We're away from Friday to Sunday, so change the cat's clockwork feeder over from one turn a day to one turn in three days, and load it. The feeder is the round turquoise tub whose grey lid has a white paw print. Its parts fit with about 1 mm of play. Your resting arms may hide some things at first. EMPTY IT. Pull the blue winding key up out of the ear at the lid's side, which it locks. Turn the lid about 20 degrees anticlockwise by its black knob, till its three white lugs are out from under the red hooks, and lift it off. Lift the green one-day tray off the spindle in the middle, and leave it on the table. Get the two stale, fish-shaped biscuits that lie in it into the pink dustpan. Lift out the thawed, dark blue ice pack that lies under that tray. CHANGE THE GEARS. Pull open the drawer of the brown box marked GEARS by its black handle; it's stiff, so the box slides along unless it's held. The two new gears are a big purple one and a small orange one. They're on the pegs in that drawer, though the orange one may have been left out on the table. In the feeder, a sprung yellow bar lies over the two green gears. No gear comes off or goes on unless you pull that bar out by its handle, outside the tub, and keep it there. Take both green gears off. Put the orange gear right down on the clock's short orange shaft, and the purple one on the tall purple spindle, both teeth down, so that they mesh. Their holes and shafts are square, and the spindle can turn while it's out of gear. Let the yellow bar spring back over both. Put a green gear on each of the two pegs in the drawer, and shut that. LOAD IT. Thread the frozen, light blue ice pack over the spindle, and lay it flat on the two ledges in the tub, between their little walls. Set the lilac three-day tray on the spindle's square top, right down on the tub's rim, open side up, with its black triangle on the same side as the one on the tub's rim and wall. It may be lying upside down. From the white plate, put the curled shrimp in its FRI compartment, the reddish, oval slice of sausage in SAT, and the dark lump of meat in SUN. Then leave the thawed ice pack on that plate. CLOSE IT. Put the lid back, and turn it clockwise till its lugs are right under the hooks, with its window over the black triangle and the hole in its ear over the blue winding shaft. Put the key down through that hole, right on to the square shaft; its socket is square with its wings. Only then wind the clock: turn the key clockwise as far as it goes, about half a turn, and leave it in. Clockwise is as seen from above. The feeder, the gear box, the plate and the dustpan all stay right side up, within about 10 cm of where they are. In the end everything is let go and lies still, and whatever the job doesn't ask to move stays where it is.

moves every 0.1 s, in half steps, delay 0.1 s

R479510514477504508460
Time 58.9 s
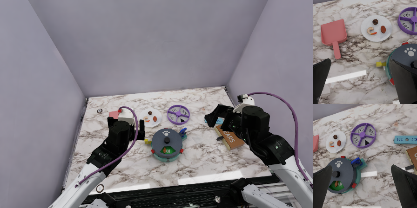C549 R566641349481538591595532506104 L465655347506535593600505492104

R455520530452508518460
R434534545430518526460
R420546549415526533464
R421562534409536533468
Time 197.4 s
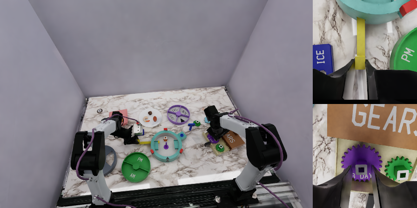C549 R587713362541588524551500414032 L470710353577564503504500400015

R494500501
R494500499
R494500499
R494500499
R494500499
R496500500
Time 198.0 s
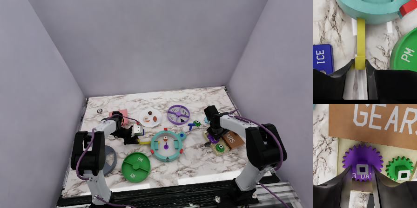C549 R586713362540588524551500414032 L470710353577564503504500400015

hold
hold
hold
R500498500498500500475
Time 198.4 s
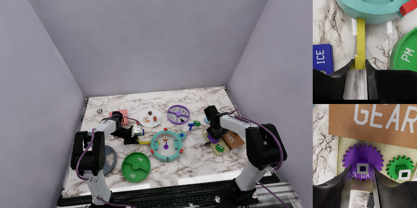C549 R586713362539589524551500414032 L470710353577564503504500400015

R500498502498500500475
R500498502500500500482
R500498502500500500490
R500498502500500500490
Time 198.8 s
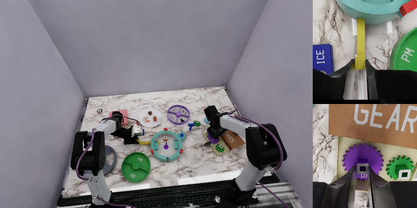C549 R586713362539589524551500414018 L470710353577564503504500400015

R500498502500502500490
hold
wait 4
R500478500
R500460500
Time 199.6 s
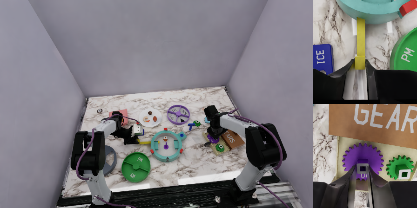C549 R586713362539589523551500414018 L470710353577564503504500400015

R498442500500500500490
R496430500
R472416494504488500490
R449406488504478500490
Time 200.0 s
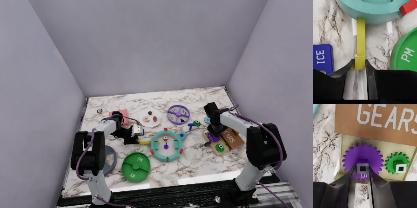C549 R585708363540589522552498415018 L470710353577564503504500400015

R405404480504460500490
R376406476504446500490
R352424470502432498490
R344436467500424498490
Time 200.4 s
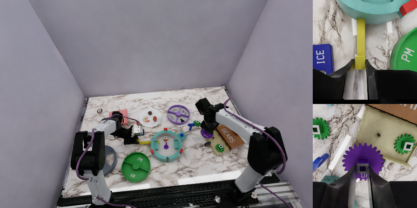C549 R569695362533589532569501427018 L470710353577564503504500400015

R340450469500420498490
R338464472500418498490
R336486472498418496490
R336502472497420494490
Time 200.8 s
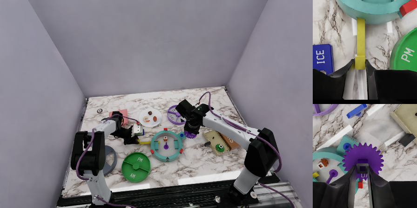C549 R542687357517588544592502461018 L470710353577564503504500400015

R348512475498430496490
R361518480502440500490
R399522486504458502490
R428522492504472504490
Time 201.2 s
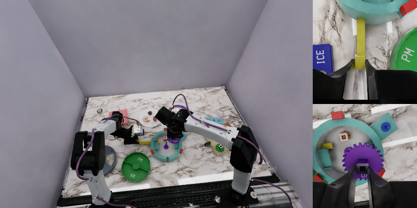C549 R519691351504589545600497495018 L470710353577564503504500400015

R454520498505486506490
R468520503505492506490
R477512506505496506490
R486510505505498506490
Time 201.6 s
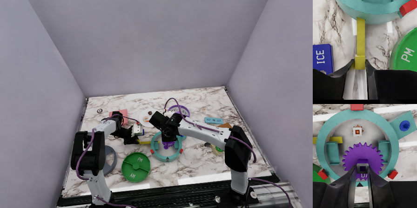C549 R512694349500589545600498504018 L470710353577564503504500400015

R492510503
R496510504
R498508502
R498508502
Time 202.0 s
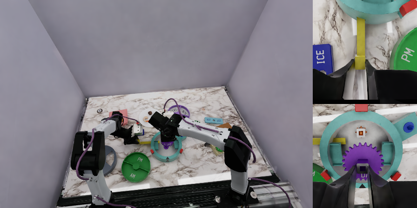C549 R511695350499589546600499504018 L470710353577564503504500400015

R498504502
hold
R498494502
R500496500
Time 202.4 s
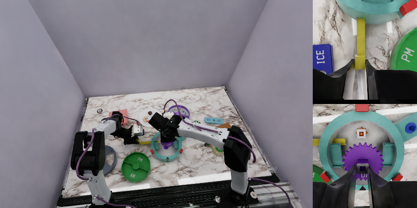C549 R511696350498589546600500504018 L470710353577564503504500400015

R502496500
R502494500
R502492500
R500492500
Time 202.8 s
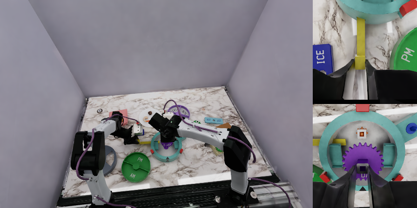C549 R511696350498589546600500505018 L470710353577564503504500400015

R500494498
R499496494
R499500494
R498504496
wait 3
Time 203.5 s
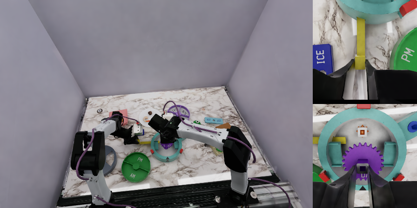C549 R510697349498589546600499506018 L470710353577564503504500400015

hold
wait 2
R502496500
R502496500
hold
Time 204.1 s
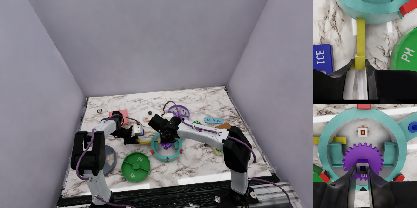C549 R510697349498589546600500506018 L470710353577564503504500400015

hold
hold
hold
hold
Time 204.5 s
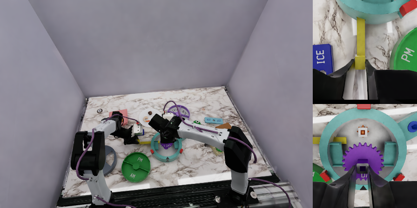C549 R510697349498588547600500505018 L470710353577564503504500400015

R500506502
R500512502
R500516502
R500520500
R498526502
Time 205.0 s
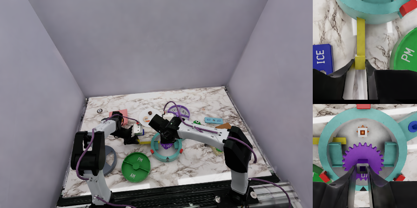C549 R510698349498588547600500505019 L470710353577564503504500400015

R498532502
R496538504
R496544504
R498548502
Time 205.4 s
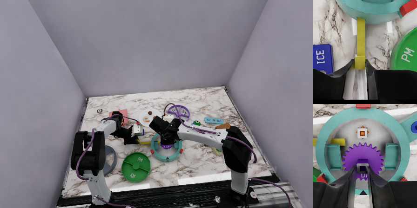C549 R510701349497588547600501505019 L470710353577564503504500400015

R496550502
R496554502
R496558504
R498562502497500494490
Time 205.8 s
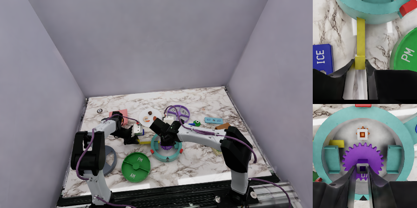C549 R510704349496588548600502504019 L470710353577564503504500400015

R498566502497500494490
R498554502497500494490
R498540502
R498530502
